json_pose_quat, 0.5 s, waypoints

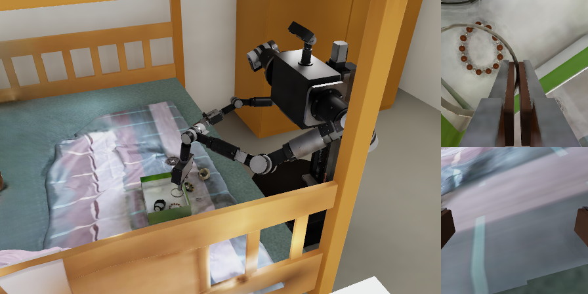R 401 -483 71, 93 -2 -37, -14 -94 -30, 74. L 653 71 100, 15 -9 -99, -63 -77 -3, 3. Camera 959 1473 1308, -28 -78 -56, -94 34 0
{"right": {"position": [0.401, -0.483, 0.071], "rotation": [0.087, -0.816, 0.142, -0.553], "gripper": 0.074}, "left": {"position": [0.653, 0.071, 0.100], "rotation": [0.016, 0.938, -0.336, 0.085], "gripper": 0.003}}

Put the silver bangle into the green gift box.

{"left": {"position": [0.680, 0.101, 0.037], "rotation": [0.009, 0.935, -0.341, 0.096], "gripper": 0.000}}
